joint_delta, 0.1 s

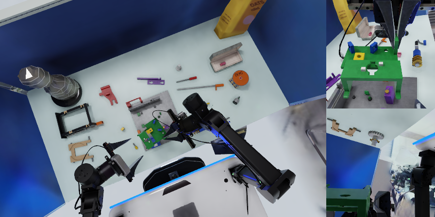R joints 20 94 77 -50 -57 102, 284 -44 208, -8 86 -51, -95 -22 -21, 6. L joints -12 72 42 4 58 34, 287 82 219, 26 -94 -23, -95 -22 -20, 79. Camera 284 -35 968, 14 -6 -99, -37 -93 0

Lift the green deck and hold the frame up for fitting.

R500500500500500500494 L491507497518493491499
